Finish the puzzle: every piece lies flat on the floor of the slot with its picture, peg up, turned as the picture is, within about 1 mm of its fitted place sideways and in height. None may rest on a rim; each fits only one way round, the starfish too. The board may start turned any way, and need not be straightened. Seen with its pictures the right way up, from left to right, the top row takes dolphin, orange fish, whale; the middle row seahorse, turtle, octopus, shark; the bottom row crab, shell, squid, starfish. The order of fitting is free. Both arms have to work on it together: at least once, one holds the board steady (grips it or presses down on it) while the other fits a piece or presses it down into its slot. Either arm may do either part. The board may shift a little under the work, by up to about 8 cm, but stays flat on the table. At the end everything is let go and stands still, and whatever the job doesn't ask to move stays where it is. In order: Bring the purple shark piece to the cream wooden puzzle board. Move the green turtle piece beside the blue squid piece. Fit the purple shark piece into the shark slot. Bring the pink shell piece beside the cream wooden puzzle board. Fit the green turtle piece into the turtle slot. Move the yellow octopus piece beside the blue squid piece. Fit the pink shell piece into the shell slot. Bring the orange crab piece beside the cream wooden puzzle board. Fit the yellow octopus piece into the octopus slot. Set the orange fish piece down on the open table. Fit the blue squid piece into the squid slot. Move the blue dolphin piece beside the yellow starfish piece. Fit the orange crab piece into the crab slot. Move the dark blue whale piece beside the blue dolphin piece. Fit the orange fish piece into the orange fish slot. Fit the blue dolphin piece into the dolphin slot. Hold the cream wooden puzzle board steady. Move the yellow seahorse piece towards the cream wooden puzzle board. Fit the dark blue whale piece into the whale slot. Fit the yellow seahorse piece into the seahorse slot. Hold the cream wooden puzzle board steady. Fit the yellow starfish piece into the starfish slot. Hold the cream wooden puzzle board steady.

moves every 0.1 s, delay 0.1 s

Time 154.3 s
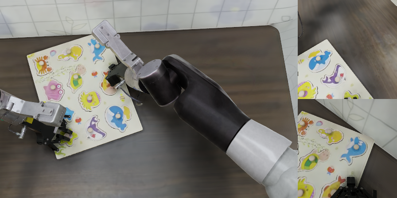C571 R475743355455576547572500569000e563676273 L450741309557581485474501404011e400646253

R503504499 L500503499
R503504499 L500503499
R502504499 L500503499
R502504499 L500503499
R503504499 L500503499
R503504499 L500503499
R503504499 L500503499
R502504499 L500503499
R502504499 L500503499
R503504499 L500503499
R503504499 L500503499
R503504499 L500502499
R503504498 L500500500
R503504499 L500500499
R502504499 L499501499
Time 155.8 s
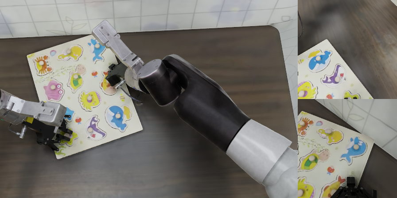C571 R475743355455576547572500569000e563676273 L450741309557581485474500403011e400646253

R502504499 L498501498
R502504499 L498501497
R502504498 L499502498
R502504498 L500502500e503493505
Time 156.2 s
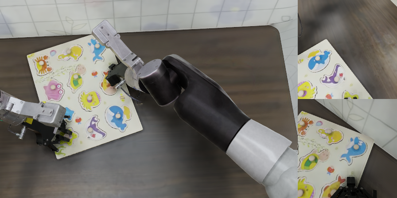C571 R475743355455576547572500569000e563676273 L450741308557581485474501403011e400646253

R502504499 L500503500e504493506
R502504498 L500503501
R502504498 L500503500
R502504498 L499503500
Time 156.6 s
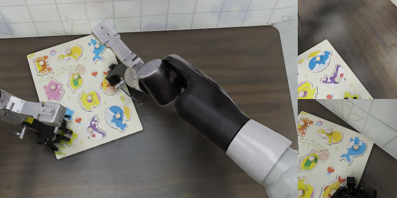C571 R475743355455576547572500569000e563676273 L450741309557581485474500404011e400644254

R502504498 L499503499
R502504498 L499503499
R502504498 L499503499
R502504498 L499503499
R502504498 L499503499
R502504498 L499503499
R502504498 L499503499
R502504498 L499503499
R502504498 L499503499
R502504498 L499503499
R502504498 L499503499
R502504498 L499501499
R502504498 L499499499
R502504498 L499495499
R502504498 L499492500
R502504498 L500490500
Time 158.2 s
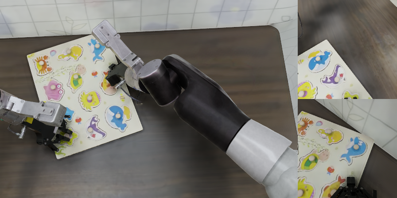C571 R475743355455576547572500569000e563676273 L450740308557581485474500403011e400644254

R502504498 L500489500
R502504498 L500494501
R502504498 L500499501
R502504498 L500502500e503494505
